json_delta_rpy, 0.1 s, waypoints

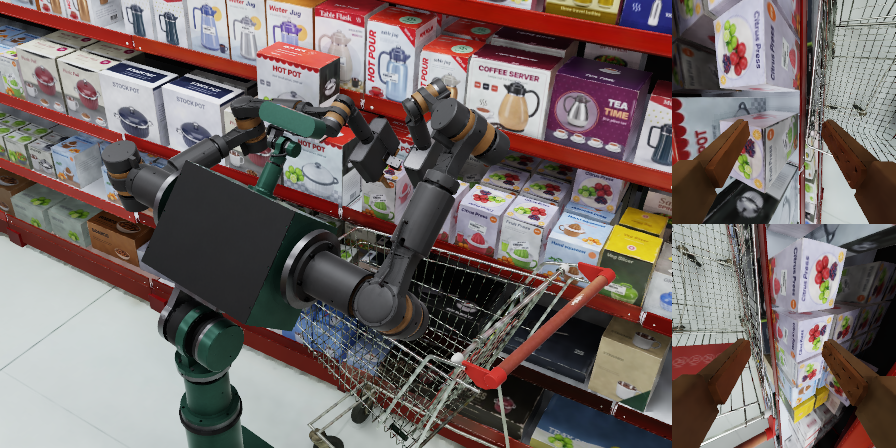R 661 -156 279, 49 0 -87, 87 8 49, 50. L 678 -7 225, 47 -22 -86, -88 -9 -46, 51. Base. Head 0 30. Camera -730 -983 1237, 64 53 -56, 64 -77 0

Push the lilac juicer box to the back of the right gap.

{"right": {"position": {"x": -0.2, "y": 0.2, "z": 0.4}, "rotation": {"roll": -0.5, "pitch": -0.3, "yaw": -0.3}, "grip": 0.70}, "left": {"position": {"x": 27.3, "y": 62.4, "z": -3.2}, "rotation": {"roll": 3.9, "pitch": -3.3, "yaw": 2.3}, "grip": 0.70}, "base": {"forward": -0.1, "left": 0.0, "turn_left": 0.0}, "head": {"pan": 0.0, "tilt": 0.1}}
